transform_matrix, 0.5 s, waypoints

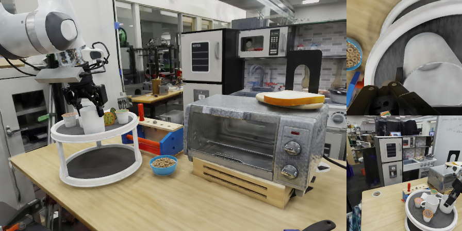R 437 195 239, 20 5 -98, -27 96 0, 72. Camera -31 -427 433, 81 52 -28, 53 -85 -5
matrix: -0.942 -0.269 0.200 0.437 -0.265 0.963 0.051 0.195 -0.207 -0.005 -0.978 0.239; gripper: 0.072

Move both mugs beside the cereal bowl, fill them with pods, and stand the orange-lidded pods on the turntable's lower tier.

matrix: -0.943 -0.268 0.200 0.435 -0.263 0.964 0.050 0.189 -0.206 -0.006 -0.979 0.265; gripper: 0.057
